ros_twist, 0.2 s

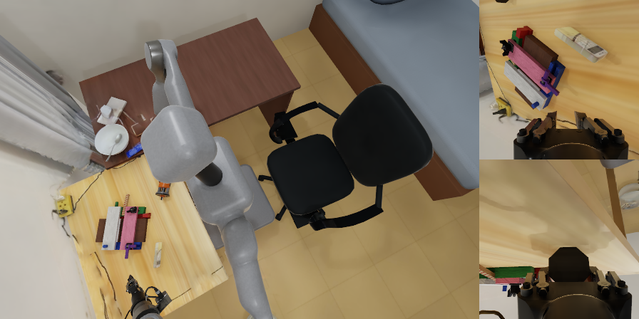R 233 -179 6, 45 79 -41, -87 50 0, 52. L 465 179 131, 34 -58 -74, 0 79 -61, 27. Camera -7 210 1188, -13 -28 -95, -90 43 0

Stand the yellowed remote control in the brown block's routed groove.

right_twist: {linear: {x: 0.000, y: 0.000, z: 0.000}, angular: {x: 0.00, y: 0.00, z: 0.00}}
right_gripper: {position: 0.016}
left_twist: {linear: {x: 0.000, y: 0.000, z: 0.000}, angular: {x: 0.00, y: 0.00, z: 0.00}}
left_gripper: {position: 0.027}
